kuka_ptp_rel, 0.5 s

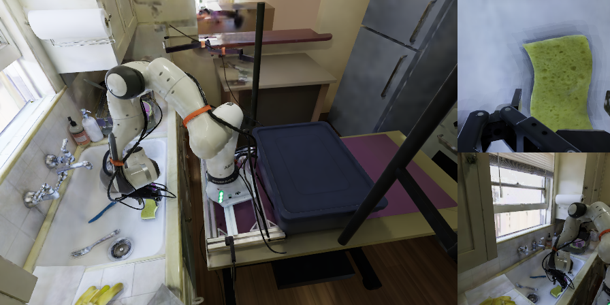R joints -35 51 19 -139 35 190 45, 369 -96 -138, 3 16 -99, 97 -24 0, 88. Camera 49 618 865, -10 -72 -69, -99 14 0

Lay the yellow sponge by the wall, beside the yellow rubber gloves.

PTP_REL {A1 -0.09, A2 3.15, A3 -0.18, A4 2.23, A5 -0.55, A6 0.62, A7 -0.44}
